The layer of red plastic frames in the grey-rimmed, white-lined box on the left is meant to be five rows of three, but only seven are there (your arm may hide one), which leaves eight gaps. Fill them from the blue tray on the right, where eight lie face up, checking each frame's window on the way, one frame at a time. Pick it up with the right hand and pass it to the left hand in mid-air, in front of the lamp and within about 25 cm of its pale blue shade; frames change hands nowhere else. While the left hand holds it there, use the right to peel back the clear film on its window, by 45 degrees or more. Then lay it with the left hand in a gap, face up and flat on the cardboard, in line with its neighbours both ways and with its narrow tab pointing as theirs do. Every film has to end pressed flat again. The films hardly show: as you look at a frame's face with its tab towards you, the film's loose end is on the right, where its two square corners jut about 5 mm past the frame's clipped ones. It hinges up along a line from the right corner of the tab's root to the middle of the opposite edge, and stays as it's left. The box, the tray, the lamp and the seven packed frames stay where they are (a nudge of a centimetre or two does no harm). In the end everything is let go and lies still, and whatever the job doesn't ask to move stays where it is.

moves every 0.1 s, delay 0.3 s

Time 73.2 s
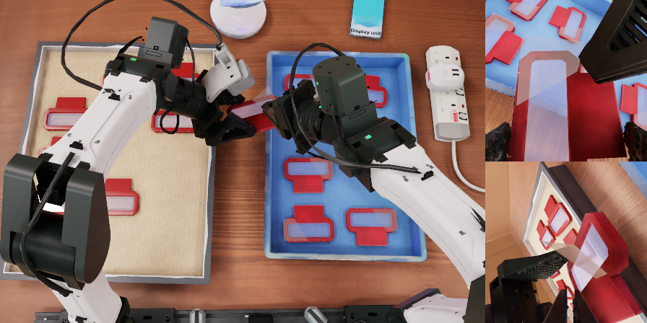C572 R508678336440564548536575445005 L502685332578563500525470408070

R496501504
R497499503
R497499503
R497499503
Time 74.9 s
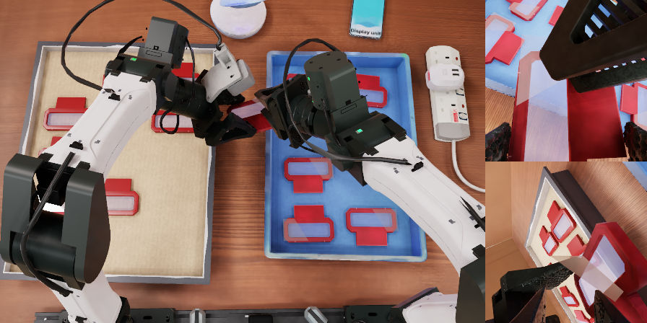C572 R507678339442564550535575444031 L502685332578563500525470408070

R509501505
R513501506500503500540
R518501509500505500540
R524504510499506499519
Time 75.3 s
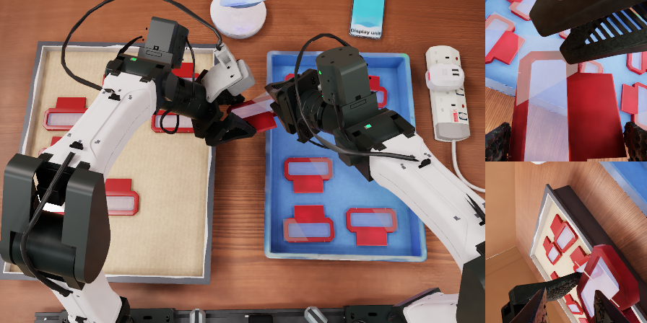C572 R511678341444564552532575442031 L502686332578563500525470408070

R525506509498506499500
R525507504495507498500
R525509500492507498500
R526509491487507497500 L499499501500496500490
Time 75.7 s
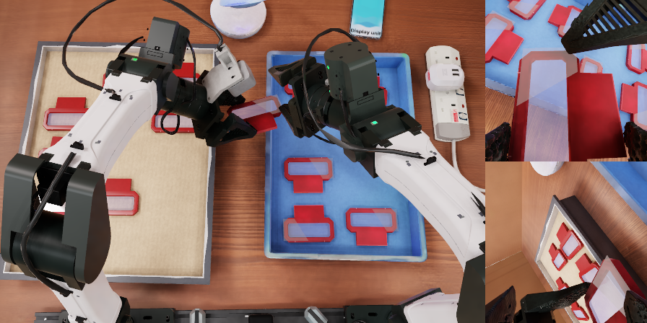C572 R514677344445563556529576443070 L503686332577563500524470408070

R528507485485508497500 L499499501500492500490
R531507480486508497489 L496500500498486502490
R534504477488508498489 L493502499495482504490
R532500478491507498494 L492505499494481505490
